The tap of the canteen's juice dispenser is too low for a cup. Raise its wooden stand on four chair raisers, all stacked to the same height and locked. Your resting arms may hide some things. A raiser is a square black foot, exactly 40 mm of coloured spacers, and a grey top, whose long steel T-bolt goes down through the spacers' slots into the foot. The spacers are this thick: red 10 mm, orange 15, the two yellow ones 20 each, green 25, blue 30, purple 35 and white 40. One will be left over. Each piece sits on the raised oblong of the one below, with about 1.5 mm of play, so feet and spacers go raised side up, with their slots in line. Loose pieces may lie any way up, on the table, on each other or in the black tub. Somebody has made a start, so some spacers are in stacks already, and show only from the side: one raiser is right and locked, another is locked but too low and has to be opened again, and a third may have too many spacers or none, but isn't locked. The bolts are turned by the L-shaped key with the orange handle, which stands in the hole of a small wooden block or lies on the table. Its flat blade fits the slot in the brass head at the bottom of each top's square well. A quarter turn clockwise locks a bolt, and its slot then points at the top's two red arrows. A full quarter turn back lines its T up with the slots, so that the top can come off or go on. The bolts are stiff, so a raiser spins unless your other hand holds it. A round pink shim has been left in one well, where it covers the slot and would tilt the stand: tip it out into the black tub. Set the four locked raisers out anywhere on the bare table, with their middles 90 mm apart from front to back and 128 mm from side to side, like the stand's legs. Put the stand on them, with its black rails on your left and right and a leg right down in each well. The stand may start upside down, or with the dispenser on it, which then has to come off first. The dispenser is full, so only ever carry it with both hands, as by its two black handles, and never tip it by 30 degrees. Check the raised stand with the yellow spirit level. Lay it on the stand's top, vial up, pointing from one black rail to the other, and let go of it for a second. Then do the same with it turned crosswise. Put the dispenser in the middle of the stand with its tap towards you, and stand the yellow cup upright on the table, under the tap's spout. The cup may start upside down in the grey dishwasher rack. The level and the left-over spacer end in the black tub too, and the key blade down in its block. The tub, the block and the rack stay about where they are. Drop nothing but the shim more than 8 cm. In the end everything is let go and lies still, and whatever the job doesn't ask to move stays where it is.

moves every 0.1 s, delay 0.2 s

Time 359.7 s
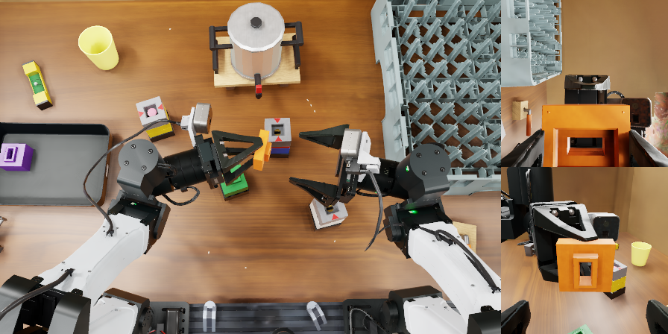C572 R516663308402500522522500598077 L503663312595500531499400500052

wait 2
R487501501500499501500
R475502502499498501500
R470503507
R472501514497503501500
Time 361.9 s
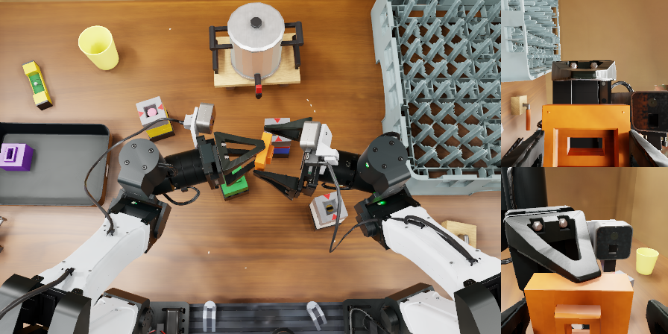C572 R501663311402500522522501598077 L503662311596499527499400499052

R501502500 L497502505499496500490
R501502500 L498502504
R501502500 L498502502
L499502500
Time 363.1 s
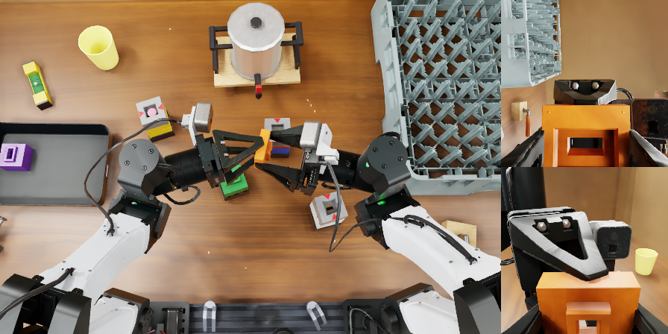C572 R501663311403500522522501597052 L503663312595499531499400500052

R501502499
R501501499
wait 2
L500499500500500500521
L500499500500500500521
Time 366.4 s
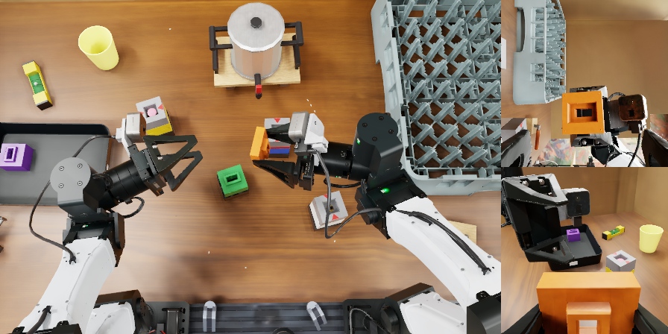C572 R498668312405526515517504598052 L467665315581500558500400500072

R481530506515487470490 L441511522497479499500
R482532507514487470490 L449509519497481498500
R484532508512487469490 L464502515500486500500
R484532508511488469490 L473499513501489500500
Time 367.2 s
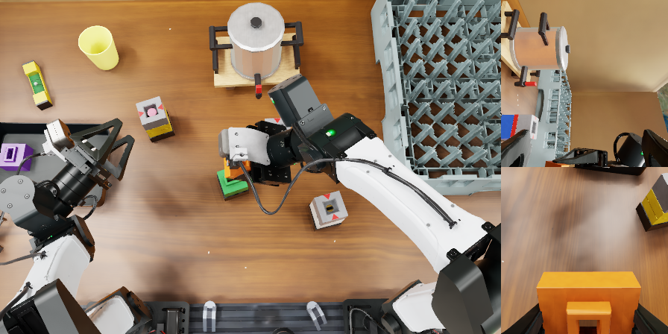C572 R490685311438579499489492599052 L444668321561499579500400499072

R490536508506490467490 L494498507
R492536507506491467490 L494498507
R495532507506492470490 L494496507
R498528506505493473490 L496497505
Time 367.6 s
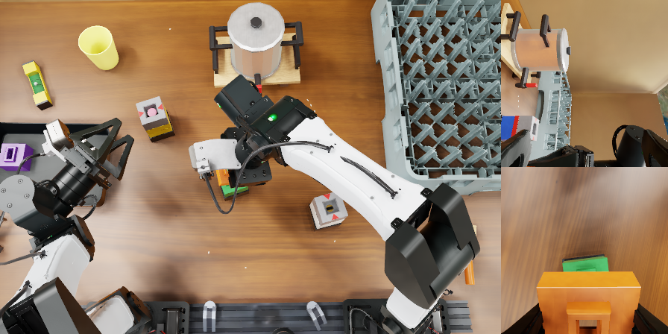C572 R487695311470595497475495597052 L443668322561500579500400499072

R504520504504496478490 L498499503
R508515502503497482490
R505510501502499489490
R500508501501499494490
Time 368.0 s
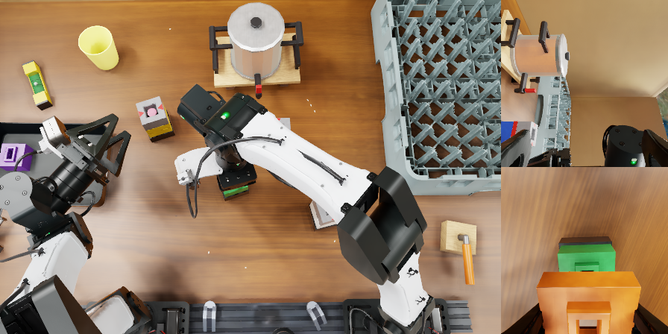C572 R489701311495600499468499595052 L442668323560499580500400500072

R498509499500499497490
R497510497499499497490
R497510496498499497490
R497510496498499497490
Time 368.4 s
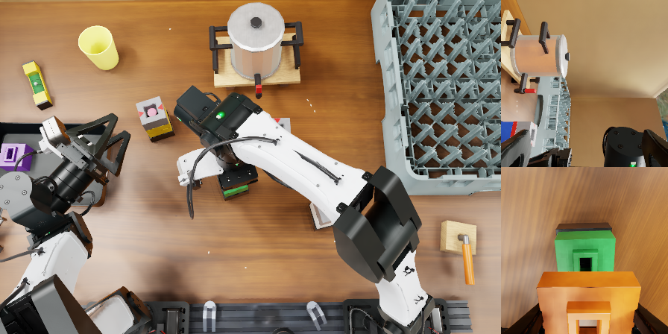C572 R490700313498600502468497595052 L442668323559499580499400500072

R497508497
R498504498
hold
hold
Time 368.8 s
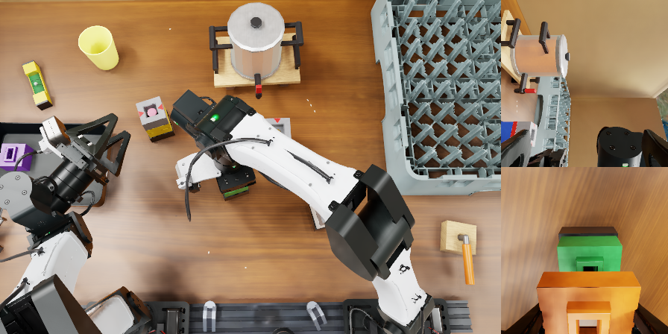C572 R489703312500600500467500594052 L442668323559499580499400500072

hold
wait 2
R502509500499500502490
R504518499499499504490
R503519500499499505490
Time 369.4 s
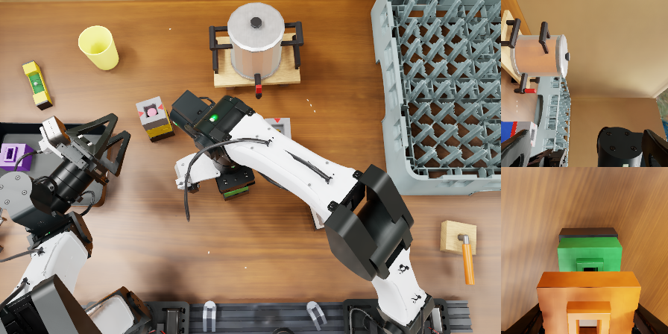C572 R489703312500600501467499594052 L442668323559499580499400500072

R502511500498499505490
R500501502499499505490
R502499501499499504490
R504499500499499503490
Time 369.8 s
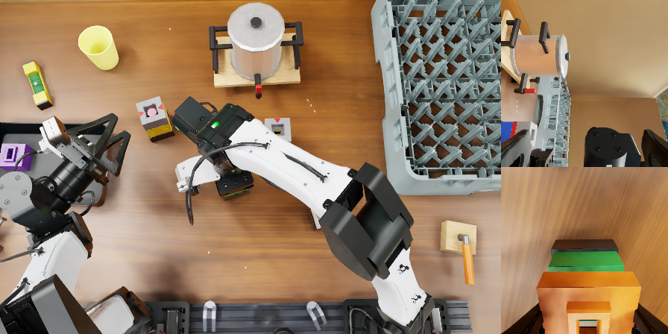C572 R487708312496600502466497594052 L442668323559499580499400500072

R505499499
R506499499
R506498499
R504495500
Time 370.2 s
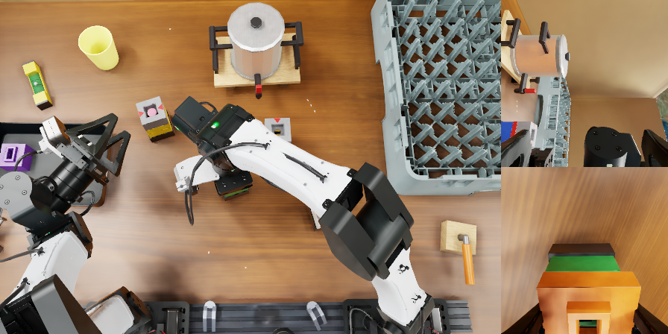C572 R487709312495600501466498594052 L442668323559499580499400500072

R502494501
R501494501
R500495500
R500497500
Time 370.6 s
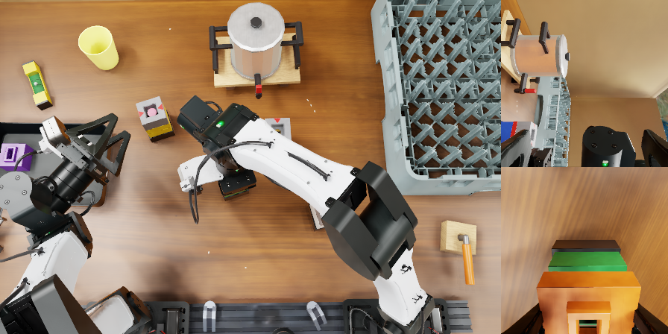C572 R488709312494600500466498594052 L442668323559499580499400500072

hold
hold
hold
R501503501
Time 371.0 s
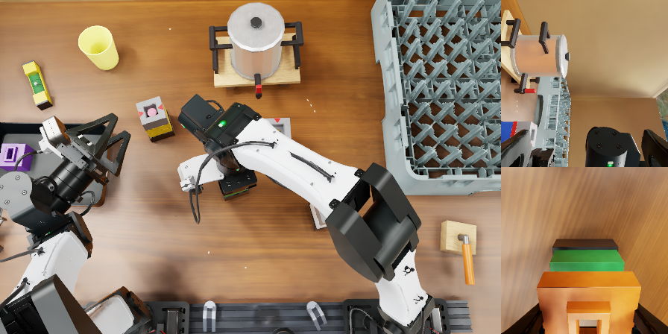C572 R488708312493600501466497594052 L442668323559499580499400500072

R502505501499501499490
R502507500498501498490
R502509499498500498490
R502511499497500497490
R502515498497500496490
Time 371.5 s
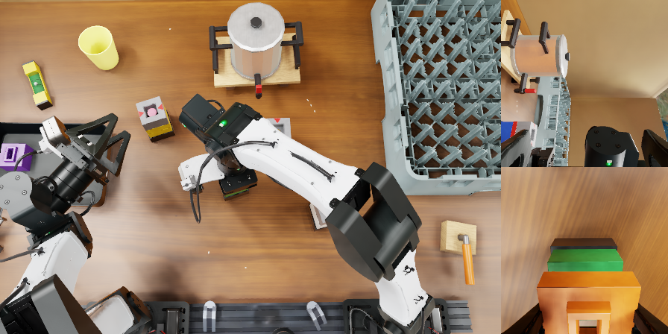C572 R488708312493600500466497594052 L442668323559499580499400500072

R502515499497500496490
R502516499497500496490
R502516499497500496490
R502515499497500496490
R502515499497500496490
R502515499497500496490
R500512500498500497490
R499505501
R499502501
R499502501
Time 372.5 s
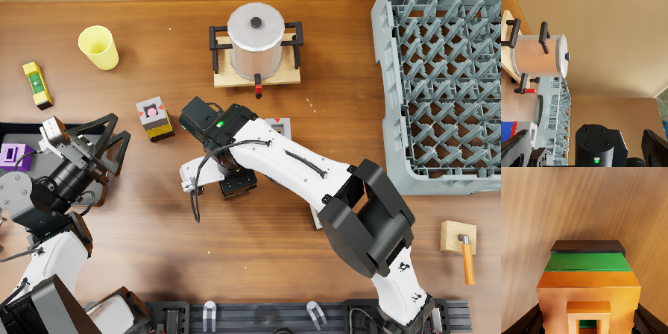C572 R489711312496600498466500594052 L442668323559499580499400500072

R499502501
R500502500
R501502500
R501502500
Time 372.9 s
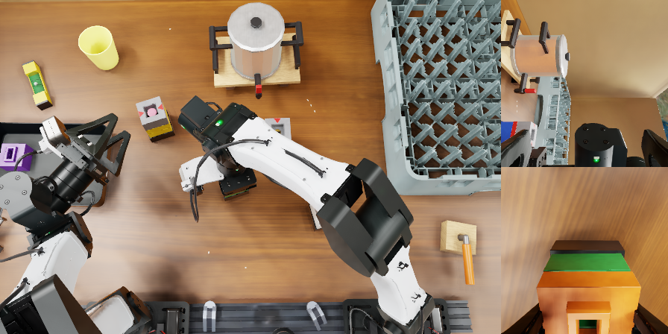C572 R489711312496600498466501594052 L442668323559499580499400500072

R501502500
R501502500
R501502499
R501502500
R501502500500500500540 L482487492499494501521
R501502500500500500540 L464475485497489501521
R500500500500500500524 L448471477493485500510
R500495500 L444476474489485498500
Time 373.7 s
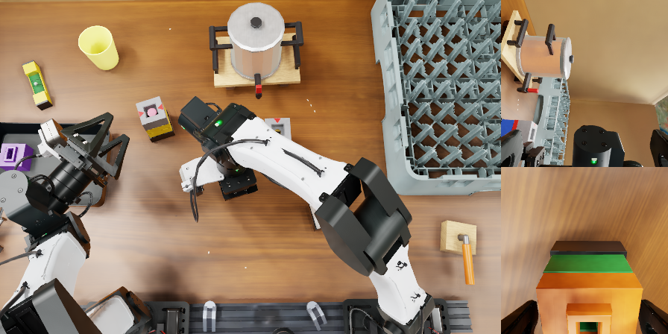C572 R489713312497600497466502594090 L436668322553504585493401509092

R498474503502500503500 L444492471484486495500
R496454506503500504500 L445498471484488496500
R497454505503500503500 L447500471486490500500
R498461504503500503500 L448502470486491503500
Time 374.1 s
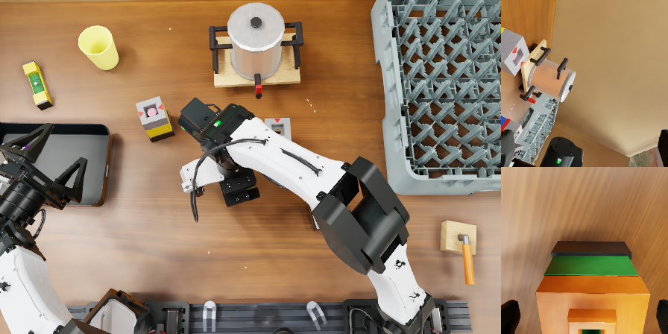C572 R490711311499600495466504594091 L417666311537522590465414536092

R501473501502500502500 L449505469485492505500
R499478502503500503500 L449509469482491504500
R497479504504500504500 L450522468479490500500
R497480504504500504500 L453534466476489494500
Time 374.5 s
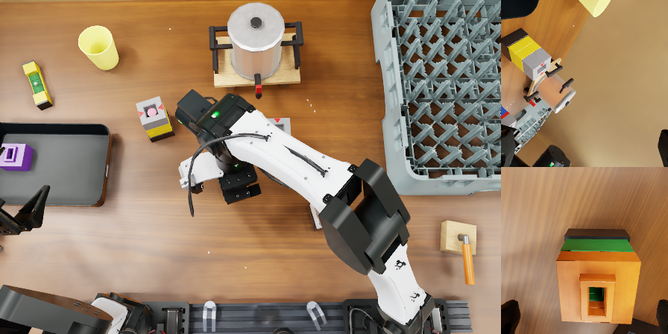C572 R490706311500600495466505594091 L398667299528541587449429549092

R497480504504500504500 L452545465473487490500
R497480504504500504500 L451551465472486489500
R497481504503500504500 L450551465471485487500
R498486503502500503500 L449551464471483486500
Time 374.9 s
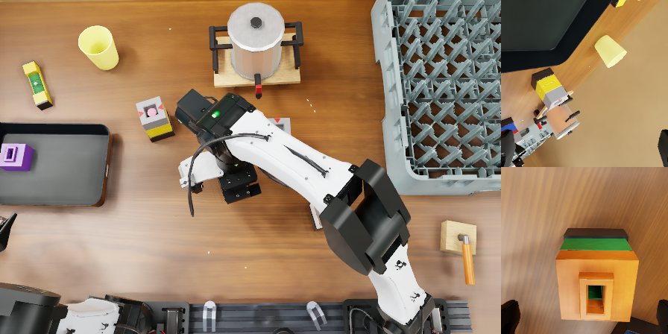C572 R490704311499600496466504594091 L384678290522557579438446557092

R499494501 L448550463471482486500
L450550462470481485500
R501502499 L457545465472482486500
R501502499 L464540467474483487500
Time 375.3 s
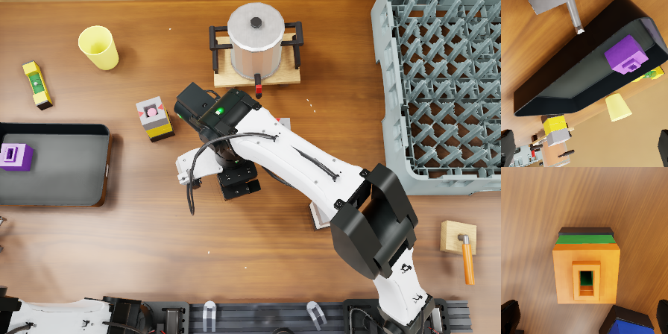C572 R489700312496600498466500594091 L367693280521575563423473558092

R500502499 L477528473479486490500
R500502499 L488519477483488491500
R500502499 L497511484489491493500
R500502499 L499507489493494495500
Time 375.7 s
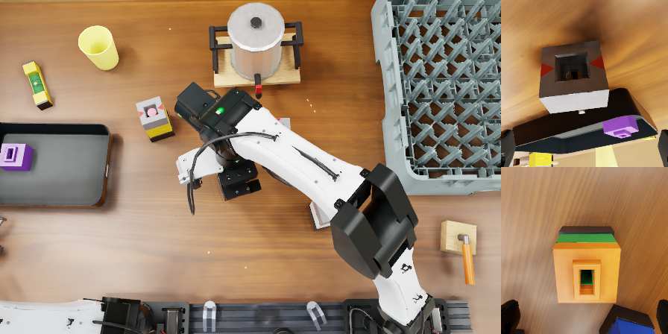C572 R489700312497600498466501594091 L357703272521585548414493551092

R500502499 L501505493496496496500
R500502499 L501505495497497497500
R500502499 L501505496498497497500
R500502499 L502504496499497497500
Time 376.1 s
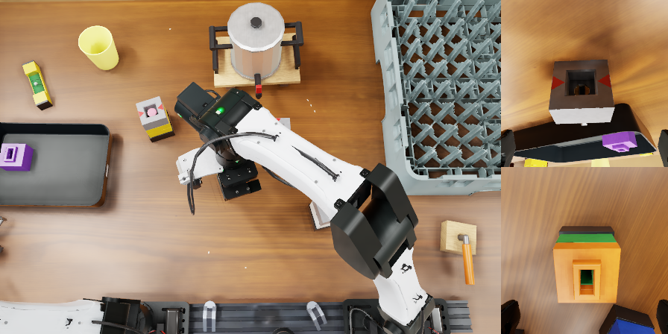C572 R489700312497600498466501594091 L357704270522587545413497549092

R500502499 L502503497499497498500
R500502499 L501502498
L502502499
L502502500
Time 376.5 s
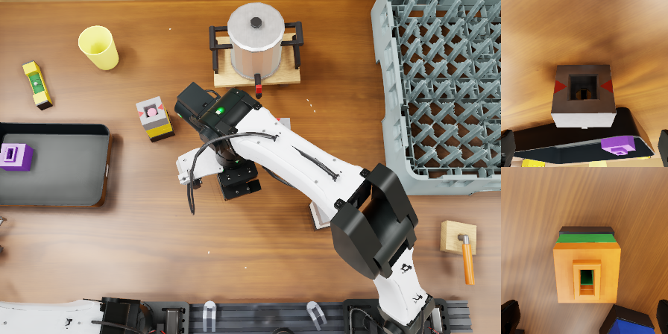C572 R489700312496600498466501594091 L357704269522587544412498547092

L502502500
L502502500
L502502500
L502502500
hold
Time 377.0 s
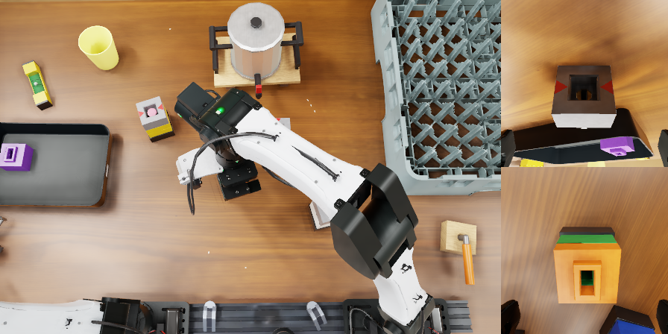C572 R489700312496600498466501594091 L357704269522587544411499546092

hold
hold
hold
hold
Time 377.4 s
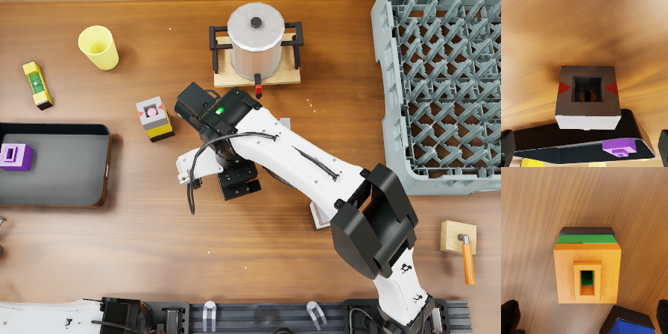C572 R489700312496600498466501594091 L358705269523587544411500546092

L509512507500502498500
L518526514500503496500
L518532518500503496500
L514531522500503497500
L507523520501502499500
L504518516501500499500
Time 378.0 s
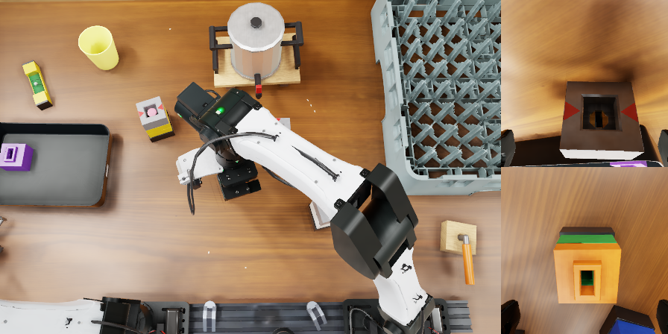C572 R489700312496600498466501594091 L361715273524587543412501548092

L500510513501500500500
L498506512502500501500
L500504511
L503503509
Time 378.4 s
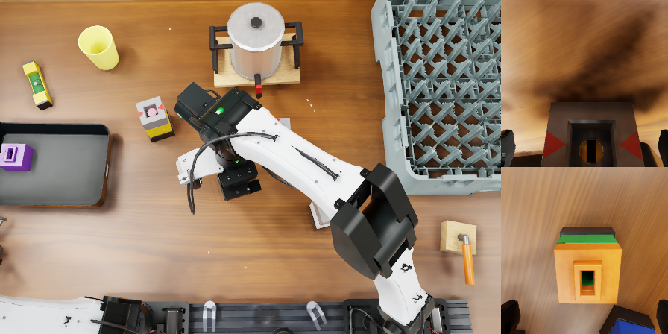C572 R489700312496600498466501594091 L360718275522588543412499548092

L504502509
L503501509
L503501509
L503501509
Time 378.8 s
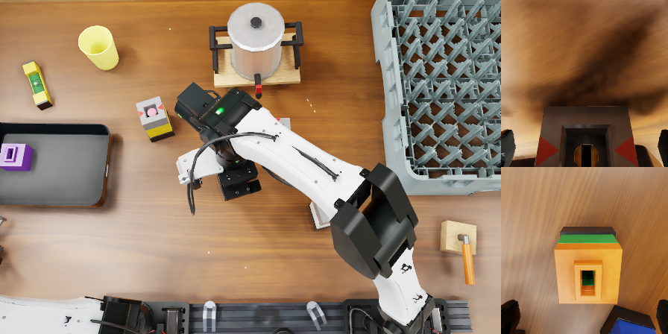C572 R489701312497600498466501594091 L360719275522587543412499547092

L502501507
L501501504
hold
hold
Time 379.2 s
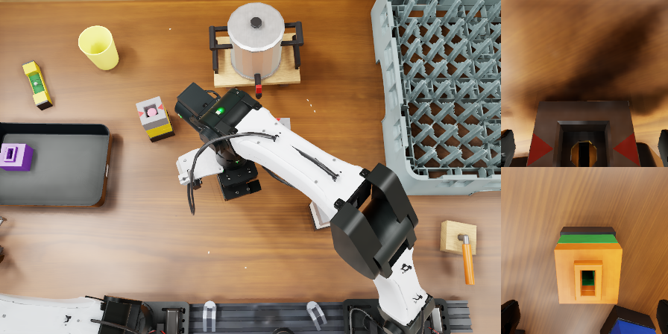C572 R489701312497600498466501594091 L361719277523587544412499548092

hold
hold
L499499500499500500460
L499499500499500500460
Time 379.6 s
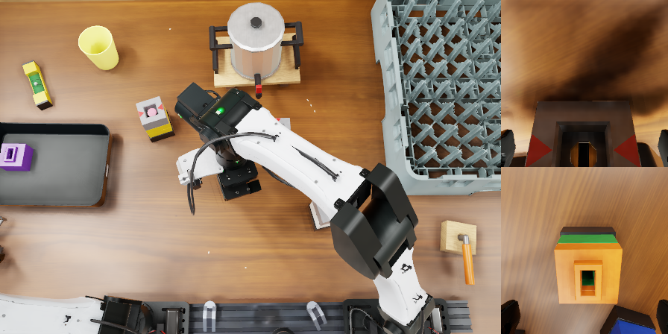C572 R489701312497600498466501594091 L361719277523586544412499548092

L499500500500500500470
L498499499500500501489
L499499499500500500490
L499499499500500500490
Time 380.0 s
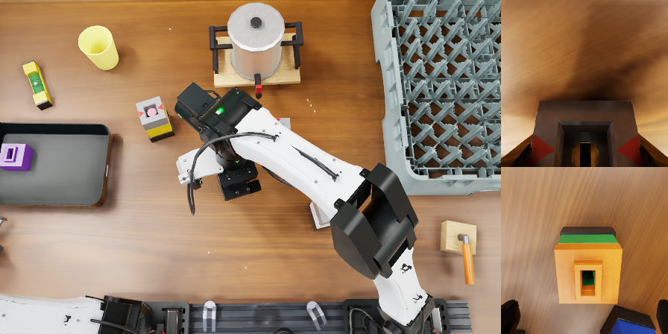C572 R489701312497600498466501594091 L361719277523586544412499548053

L498499499
L498499499
L498499499
L498499499
L498500499
L498499499
L498499500
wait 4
R518485510501506501500 L495483501500500503490
R536470520503513503500 L491467501501500505490
R553456528504518503500 L497452501501501504490
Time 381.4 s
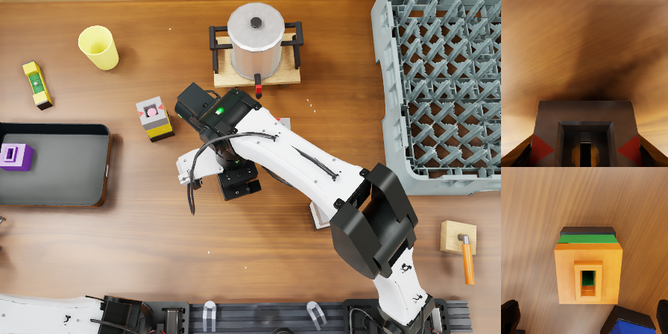C572 R490701312497600497467502594091 L360719277523587544412499548053

R559441531506520505500 L505442500501501504490
R551441526507517505500 L520452503505512508490
R541449523506514504500 L531468506509522512490
R526461515505509503500 L541482508512530513490
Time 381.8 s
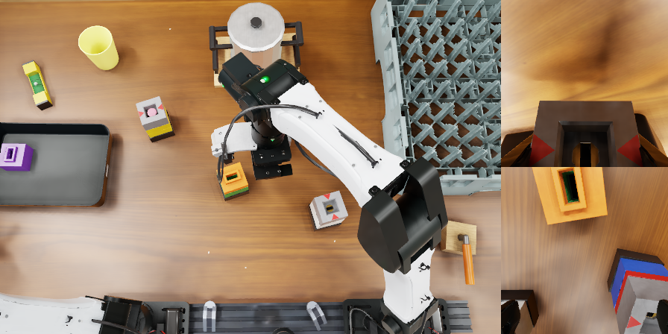C572 R511692321498600495487504599091 L362707277525586544413499549053

R517470508504506502500 L546490511513534513490
R507476505505503503500 L543489512516536515490
R501477505506501503500 L541486513517537517490
R499478505507500504500 L539485513519537517490
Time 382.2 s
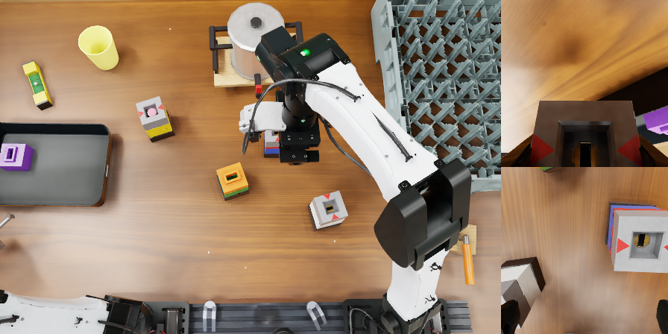C572 R519687324500600493496507600091 L375704279530584545435483574053

R498478505507500504500 L540486513519537517490
R498479505507500504500 L541487513520537517490
R498479505507500504500 L542487513520537516490
R498480504506500503500 L541487513521536516490
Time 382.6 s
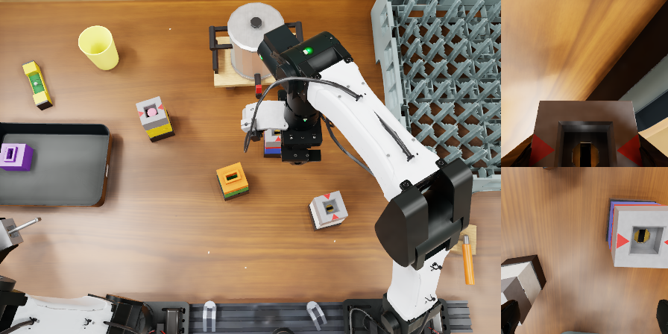C572 R519687324499600493496507600091 L385701282533582546464466587053

R499486503504500502500 L541488512521536516490
R500494501 L542488512522536516490
L542488512522536516490
R501502499 L542488512523535515490
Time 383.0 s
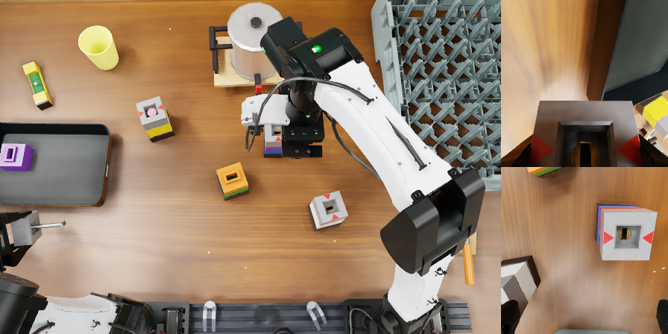C572 R518681325496600499496500600091 L396699285538579547501448586053

R501502500 L543488511523535514490
R500502500 L543488510524535513490
L544488510524535513490
L544489510525534512490
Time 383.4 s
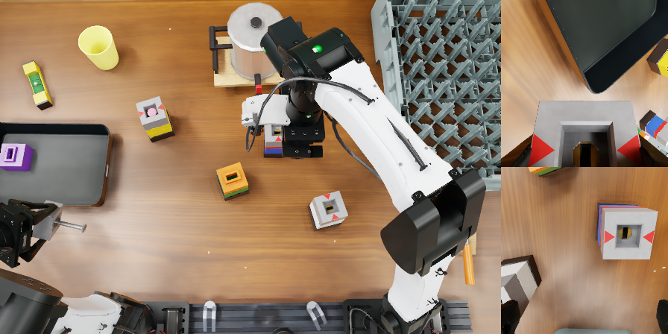C572 R518681325496600499496501600091 L407697288544576548537437568053

L545488510525534512490
L545488509526534511490
R500502500 L545488509526533511490
R500502500 L545489508527533510490
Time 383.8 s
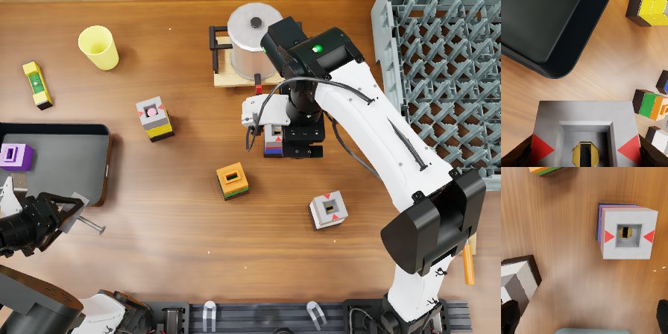C572 R518681325496600499496501600091 L420694292551572546567432532053

R500502500 L545489508527532509490
R500502500 L544489508528532508490
R500502500 L544489508528531508490
R500502500 L544488508529531507490
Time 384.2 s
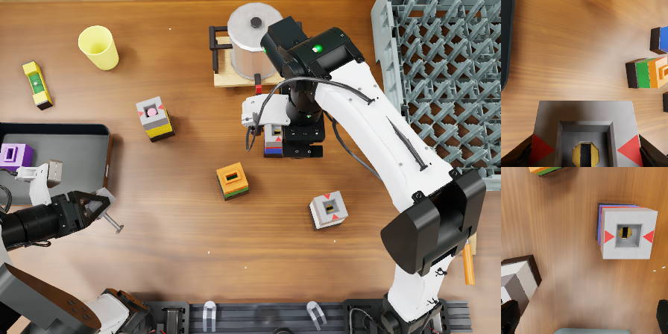C572 R518681325496600499496501600091 L432692295560568542577437492053

R500502500 L544488507529530506490
R500502500 L544488507529530505490
L544488506529530504490
L544488505529529503490
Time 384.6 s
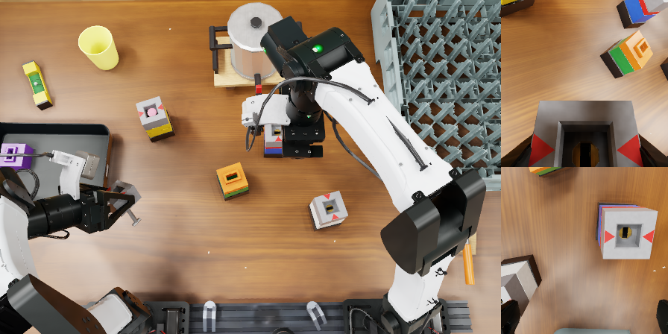C572 R518681325496600499496501600091 L442690298566565539575449458053

L544488504529529502490
L544488504529528501490
L543488503529528501490
L539488501526524499490
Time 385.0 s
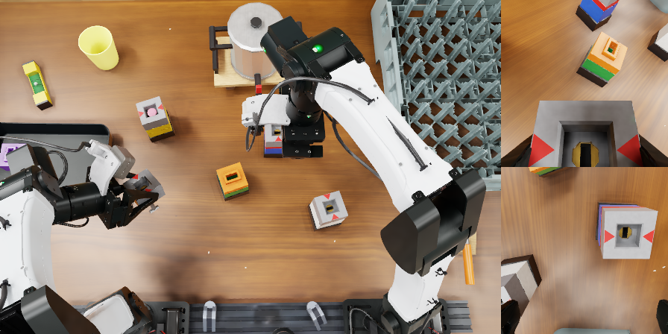C572 R518681325496600499496501600091 L456688303573559533556474422053

L534489500524522498490
L526490499519516498490
L520491498516513497490
L514493496511508497490
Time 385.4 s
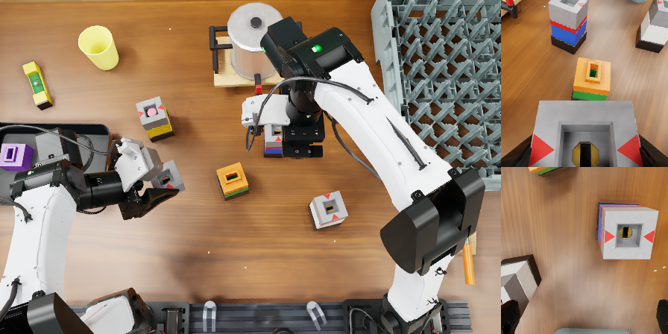C572 R518681325496600499496501600091 L463686305578556529540492409053

L510494494507505496490
L509495494505503496490
L508496493504503496490
L508496493503503496490
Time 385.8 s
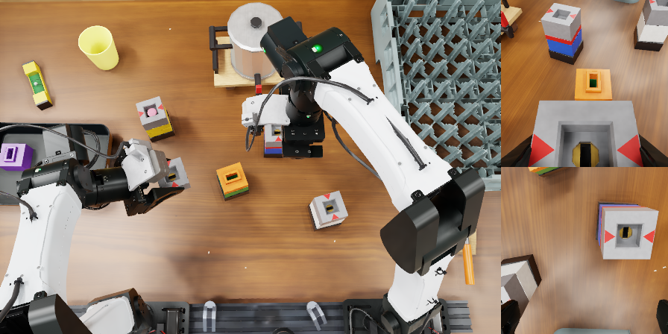C572 R518681325496600499496501600091 L464685306579554529536498407053

L508496492503503496490
L507495494503502497490
L505496496502501498490
L502498499
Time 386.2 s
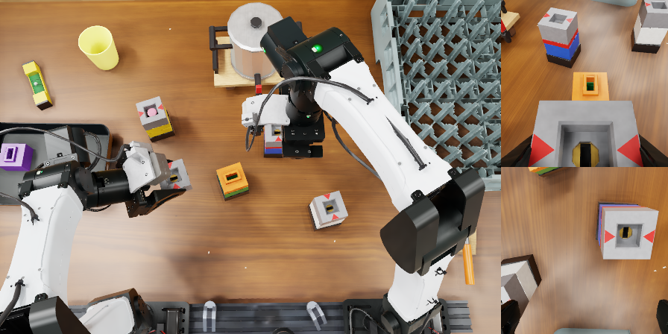C572 R518681325496600499496501600091 L466685305580552529534500406053

hold
hold
hold
hold
